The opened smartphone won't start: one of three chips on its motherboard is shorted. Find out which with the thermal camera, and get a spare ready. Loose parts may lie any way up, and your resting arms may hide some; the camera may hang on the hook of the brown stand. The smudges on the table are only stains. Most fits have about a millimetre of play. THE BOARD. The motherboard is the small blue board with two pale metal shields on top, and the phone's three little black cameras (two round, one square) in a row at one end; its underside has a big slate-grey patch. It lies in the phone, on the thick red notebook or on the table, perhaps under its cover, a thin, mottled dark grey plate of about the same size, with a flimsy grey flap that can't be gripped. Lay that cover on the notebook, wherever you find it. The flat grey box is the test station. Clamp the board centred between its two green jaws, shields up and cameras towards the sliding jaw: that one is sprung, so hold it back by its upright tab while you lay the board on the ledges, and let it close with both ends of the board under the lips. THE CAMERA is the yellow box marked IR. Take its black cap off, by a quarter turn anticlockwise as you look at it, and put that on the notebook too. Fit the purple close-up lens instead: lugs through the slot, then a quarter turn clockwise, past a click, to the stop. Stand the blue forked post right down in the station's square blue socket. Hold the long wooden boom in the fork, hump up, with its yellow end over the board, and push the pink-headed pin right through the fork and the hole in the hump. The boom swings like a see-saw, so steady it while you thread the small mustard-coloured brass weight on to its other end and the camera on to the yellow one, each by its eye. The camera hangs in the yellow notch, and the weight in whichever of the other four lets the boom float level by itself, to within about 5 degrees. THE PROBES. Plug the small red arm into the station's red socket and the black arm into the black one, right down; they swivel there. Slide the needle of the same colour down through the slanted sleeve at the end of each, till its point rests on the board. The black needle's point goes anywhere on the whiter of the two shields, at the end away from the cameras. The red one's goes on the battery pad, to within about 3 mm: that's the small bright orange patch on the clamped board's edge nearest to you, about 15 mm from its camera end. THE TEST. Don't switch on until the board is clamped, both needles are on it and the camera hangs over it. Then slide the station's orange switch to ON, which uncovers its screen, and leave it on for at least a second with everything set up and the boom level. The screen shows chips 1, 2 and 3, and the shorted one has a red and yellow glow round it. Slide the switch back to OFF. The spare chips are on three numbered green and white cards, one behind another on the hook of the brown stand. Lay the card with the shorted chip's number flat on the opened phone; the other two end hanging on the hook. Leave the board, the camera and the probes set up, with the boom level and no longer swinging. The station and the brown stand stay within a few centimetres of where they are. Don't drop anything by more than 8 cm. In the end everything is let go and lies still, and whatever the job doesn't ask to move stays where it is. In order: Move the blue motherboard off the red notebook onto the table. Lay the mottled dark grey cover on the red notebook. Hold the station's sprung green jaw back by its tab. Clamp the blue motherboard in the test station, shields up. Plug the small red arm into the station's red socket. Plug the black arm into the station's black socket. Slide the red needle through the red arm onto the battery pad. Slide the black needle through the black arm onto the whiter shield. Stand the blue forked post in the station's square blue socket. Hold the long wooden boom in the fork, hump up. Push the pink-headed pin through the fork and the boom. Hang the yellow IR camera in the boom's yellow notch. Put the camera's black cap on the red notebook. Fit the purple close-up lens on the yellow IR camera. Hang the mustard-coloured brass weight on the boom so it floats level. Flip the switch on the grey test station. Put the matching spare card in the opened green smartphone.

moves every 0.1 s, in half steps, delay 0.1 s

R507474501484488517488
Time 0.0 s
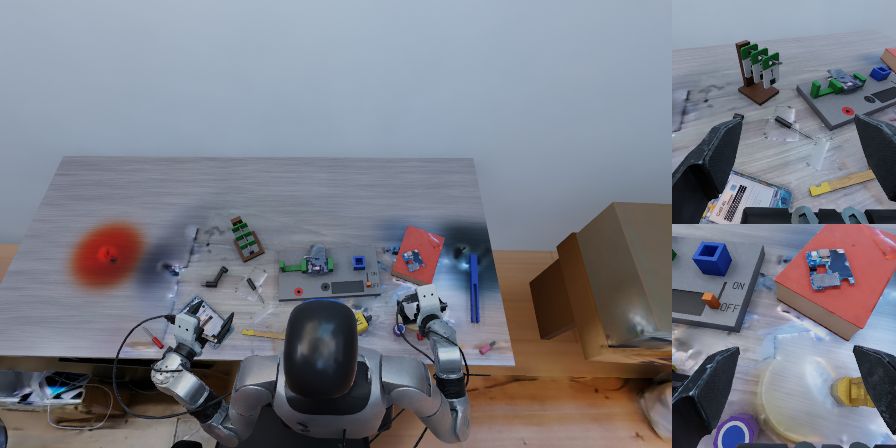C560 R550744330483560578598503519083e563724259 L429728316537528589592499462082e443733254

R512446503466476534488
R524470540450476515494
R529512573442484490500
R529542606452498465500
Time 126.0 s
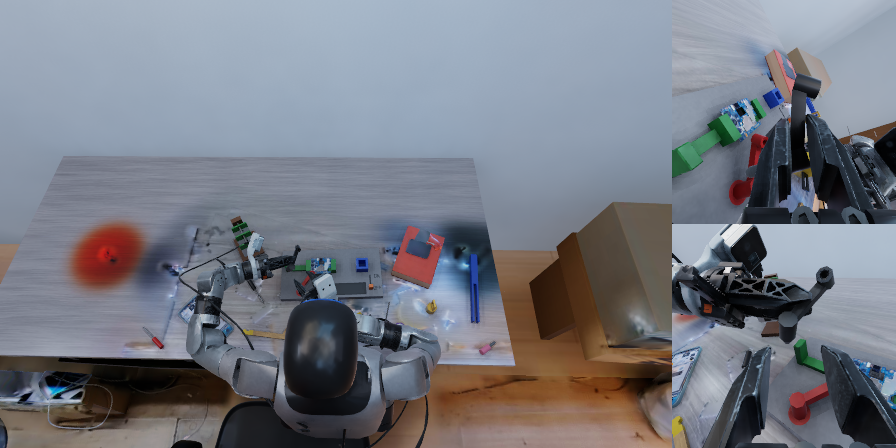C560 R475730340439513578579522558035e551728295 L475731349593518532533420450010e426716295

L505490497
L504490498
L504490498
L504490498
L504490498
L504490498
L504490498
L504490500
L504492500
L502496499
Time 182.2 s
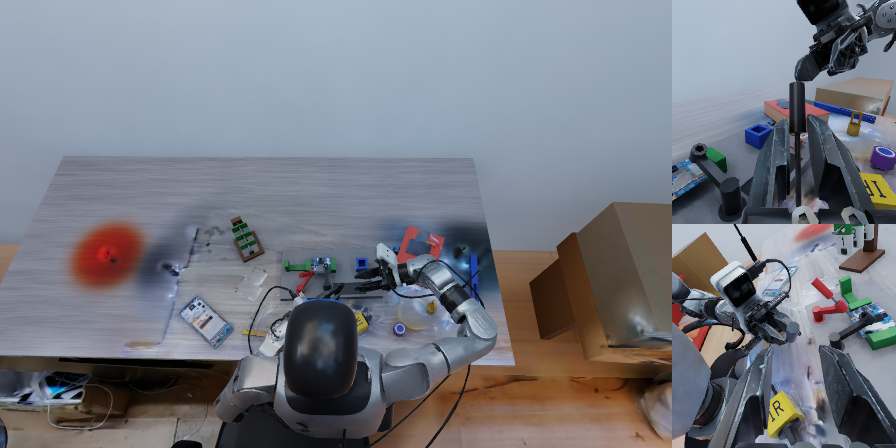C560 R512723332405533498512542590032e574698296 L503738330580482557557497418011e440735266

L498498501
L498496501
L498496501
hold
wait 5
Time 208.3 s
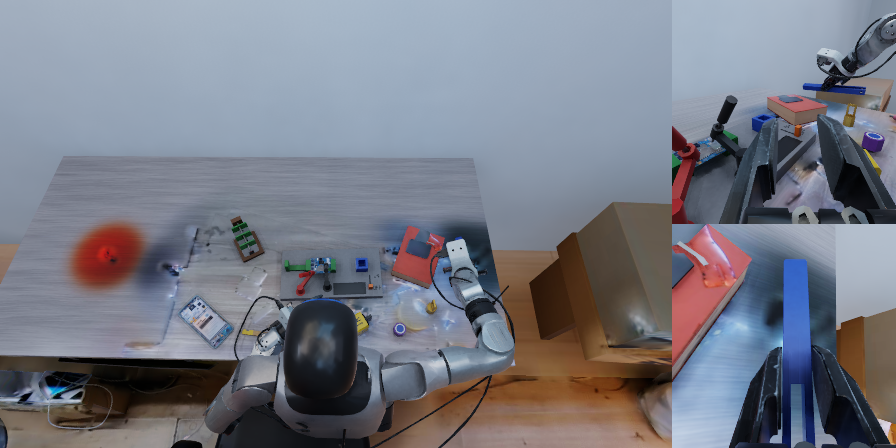C560 R586744358535562571584445506018e578692287 L495739325580482557558498419027e437732261

R452460521505464422490
R452456521509462422490
R451456522513460422490
R450456520517458425490
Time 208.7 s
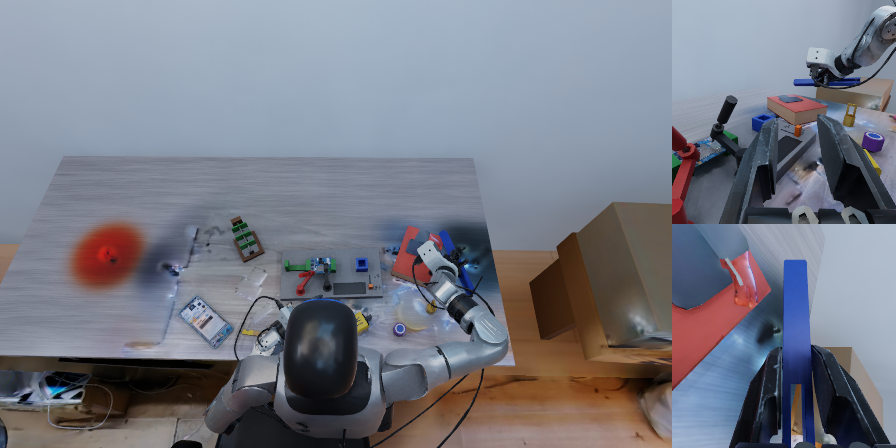C560 R579740361541545579554418519018e577693291 L495739325580482557558498419027e437732261

R449454518522456425490
R446456517523454429490e495520507
R443456516526452430490e495516504
R443456514529450432490
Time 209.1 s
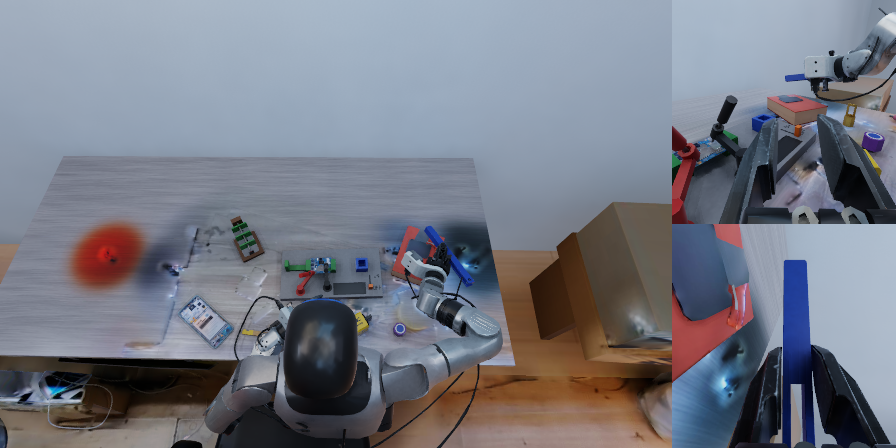C560 R570735363530518594505402517018e575696293 L495739325580482557558498419027e437732261

R441458511528448433490
R437462508529446435490
R436468506527446436490
R439472503528444438490
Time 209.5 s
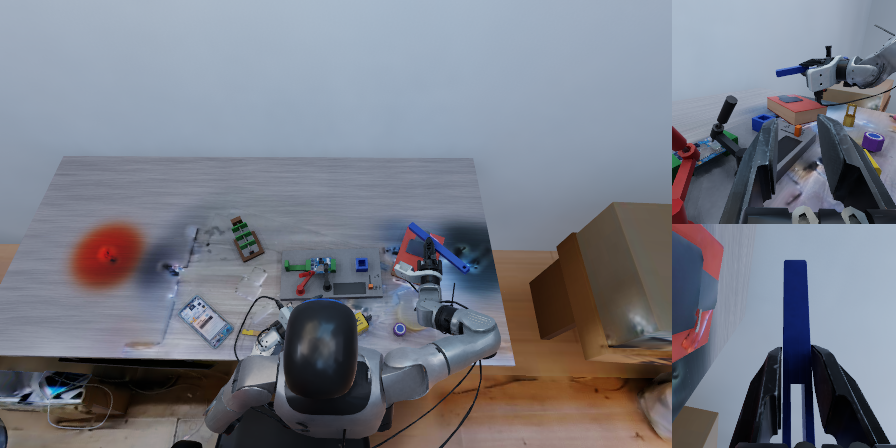C560 R563730365506499600470405501018e575696294 L495739325580482557558498419027e437732261

R436476500527442440490
R436482496525440441490
R437482495525440441490
R438488492523440442490
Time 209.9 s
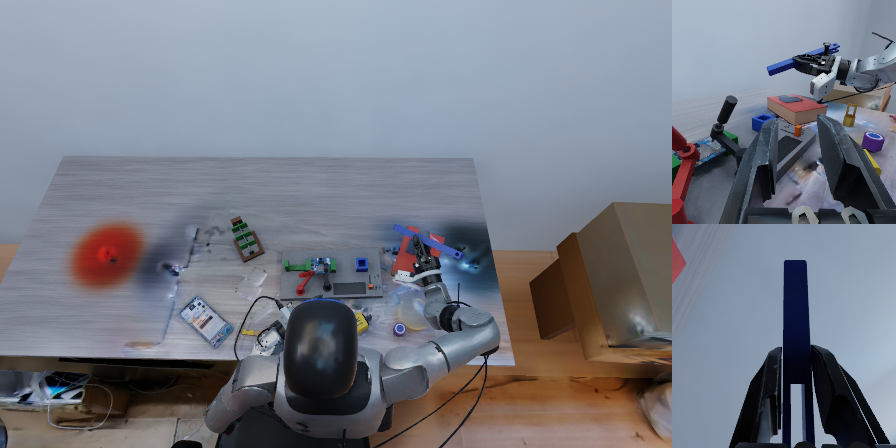C560 R553726366465487593442425468018e574695296 L495739325580482557558498419027e437732261

R440492491521440443490
R441496489519438442490
R443498488516438441490
R444504485514440442490
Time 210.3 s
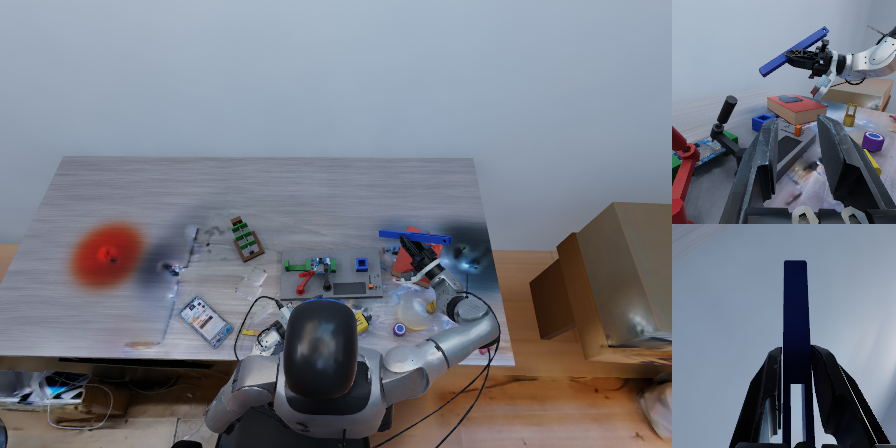C560 R543723366431494572438453437018e572692300 L495739325580482557558498419027e437732261

R446508484512440443490
R448508485511442441490
R453510485511442439490
R454514482508444438490
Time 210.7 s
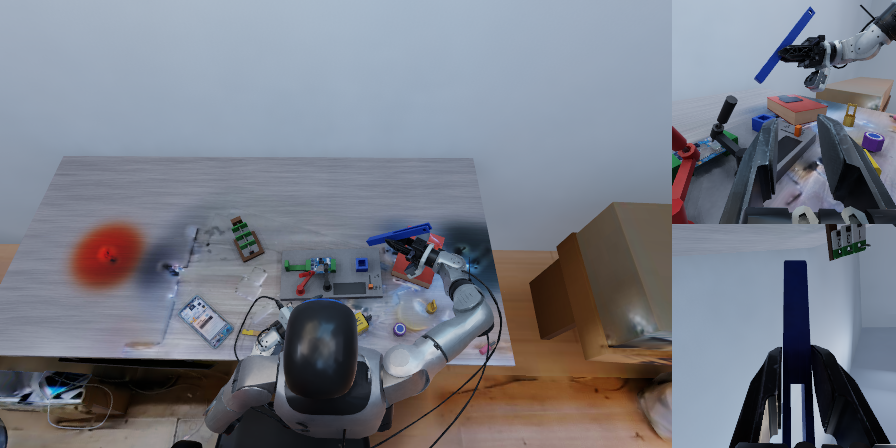C560 R535722364412513546452475416018e569688304 L495739325580482557558498419027e437732261

R456516483507446437490
R458518482504448436490
R459520484504450434490
R461524483501452433490
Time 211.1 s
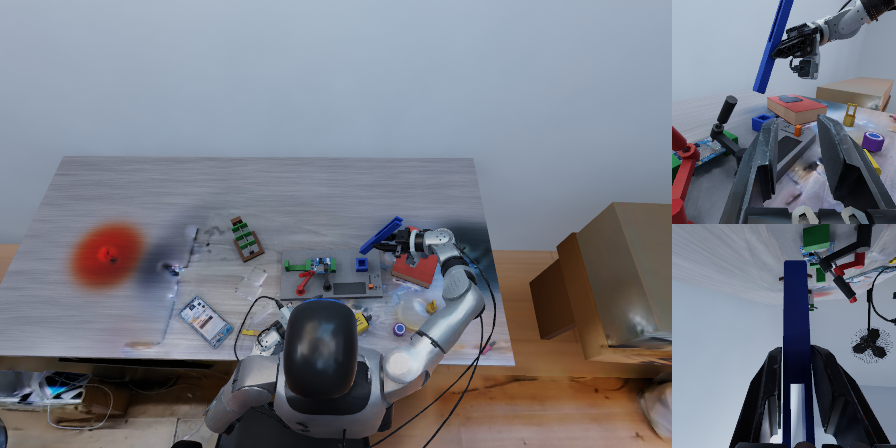C560 R525723362412545516478492403018e563682310 L495739325580482557558498419027e437732261

R464524484500454431490e444464532
R483526493500472453490
R500526500502490477490
R505522506504498494490
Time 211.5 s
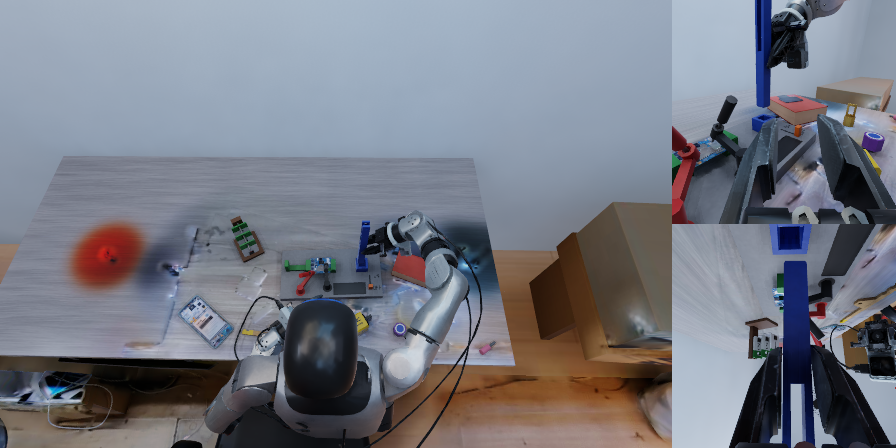C560 R519728359430571495501495400018e555678315 L495739325580482557558498419027e437732261

R500522504
R498510505
R499498507
R499492507
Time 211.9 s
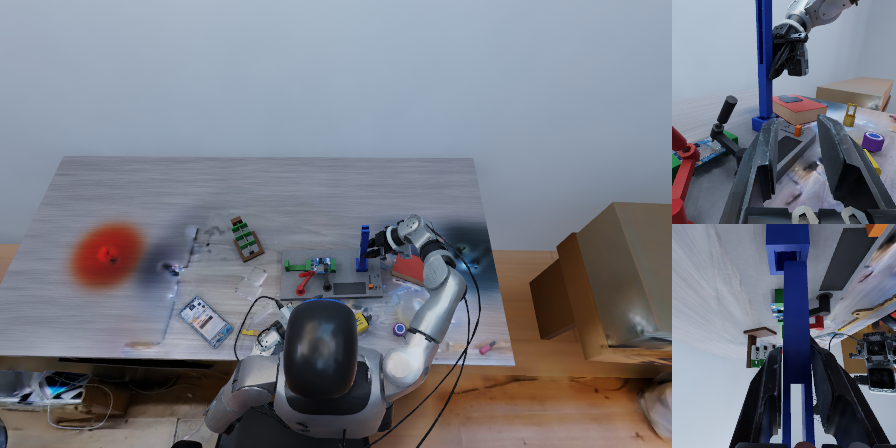C560 R519732359431572495502494400018e555680316 L495739325580482557558498419027e437732261

R499494507
R498494505
R498494505
R498492505
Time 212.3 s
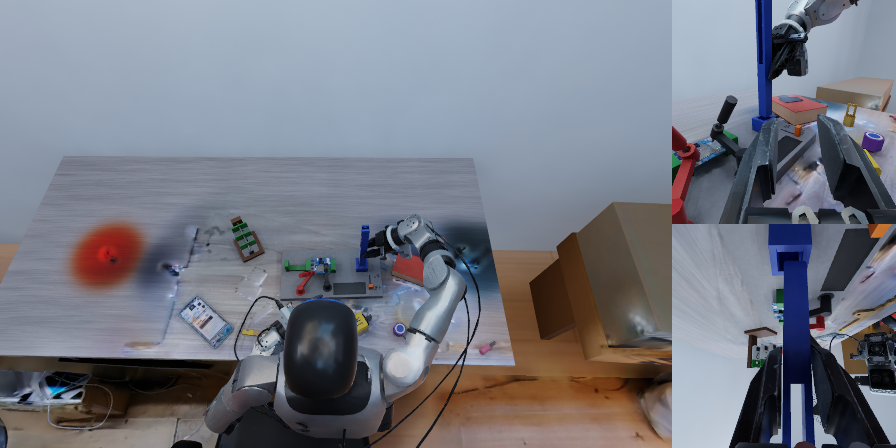C560 R519732359431573495502495400018e555680316 L495739325580482557558498419027e437732261

R498492505
R498492505
R498492505
R498492505
R498492505
R498494505
R498492505
R498494505
R497494504
R497494504
R499494503
R497494504
R499494503
R499494503
R497494504
R499494503
R499494503
R499494503
R497496504502496504490
R497496504501492506490
R498494505503496505490
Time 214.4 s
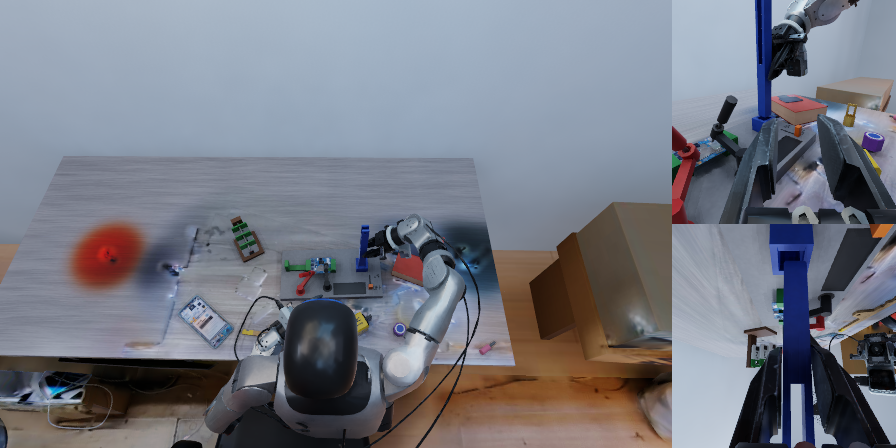C560 R519733359431572493504494400018e555681316 L495739325580482557558498419027e437732261

R499490507
R500490504
R497492504
R497492504
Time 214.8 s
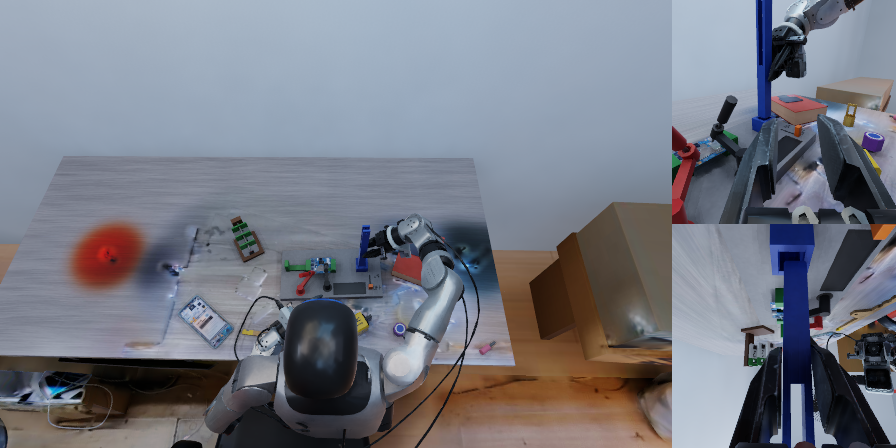C560 R519733359430571493505495400018e554682317 L495739325580482557558498419027e437732261

R497492504
R499492503
R500492504
R497492504
R497492504
R497492504
R497492504
R498492505
R498492505
R498492505
R498492505
R498492505
R498492505
R498492505
R497492504
R497494504
R499494503
hold
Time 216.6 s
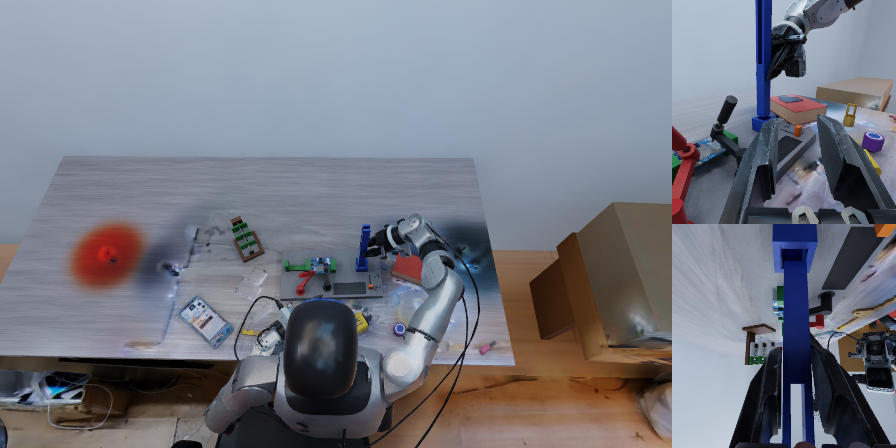C560 R519732360430571494504496400018e554682317 L495739325580482557558498419027e437732261

hold
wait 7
R501502497
R501502497498498501490
R501504497
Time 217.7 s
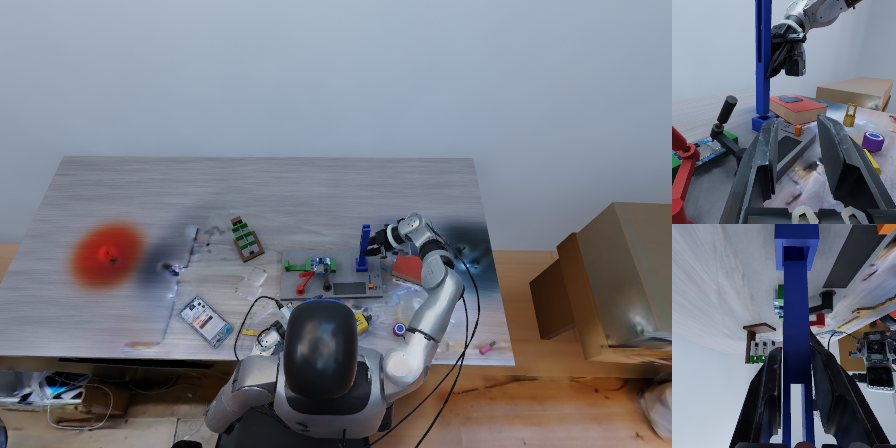C560 R519731360430571494504496400018e554682317 L495739325580482557558498419027e437732261

R500504500
R499506498
R497506499
R499508498
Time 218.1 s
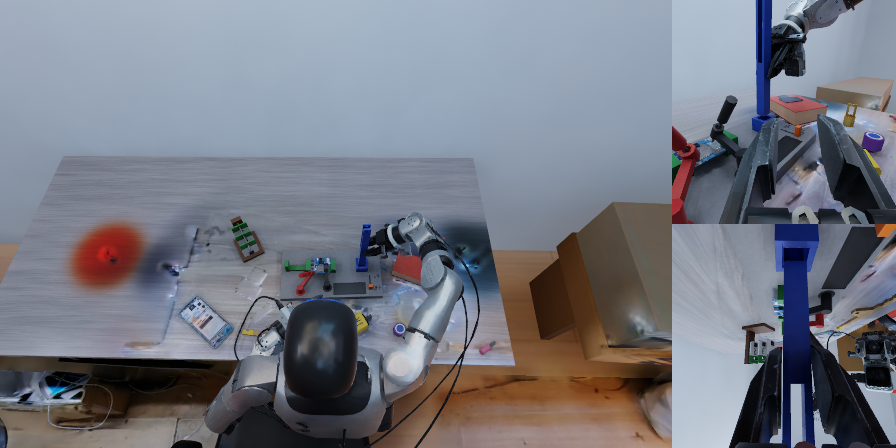C560 R519732360430571493505496400018e554682317 L495739325580482557558498419027e437732261

R499508498
R497506499
R497506499
R497508499
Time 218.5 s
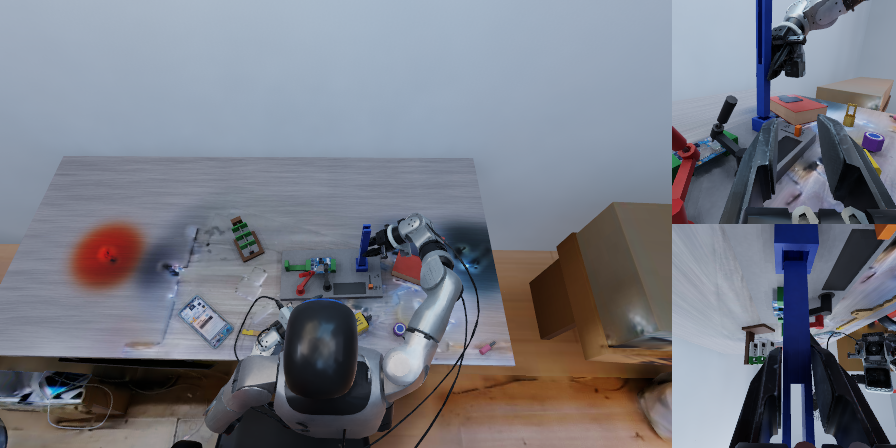C560 R519732360430571493505496400018e554683317 L495739325580482557558498419027e437732261

R499508498
R499508498
R499506498
R497510499
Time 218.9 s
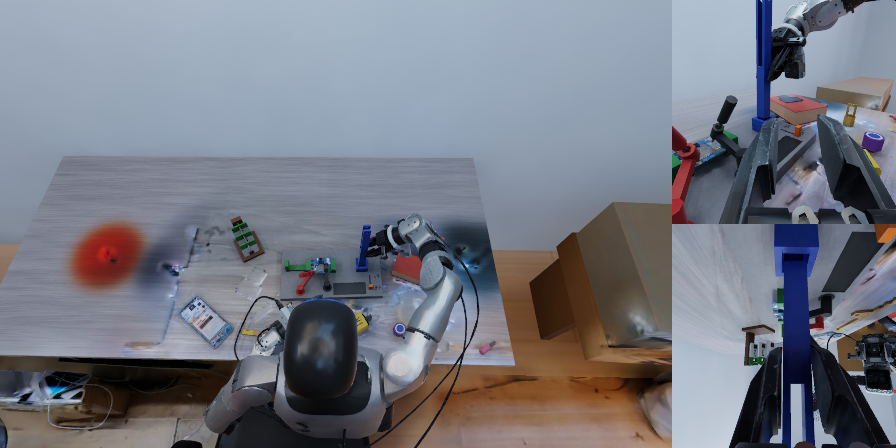C560 R519733360430571493505496400018e554684317 L495739325580482557558498419027e437732261

R497514499
R497514499
R499514498
R496516497
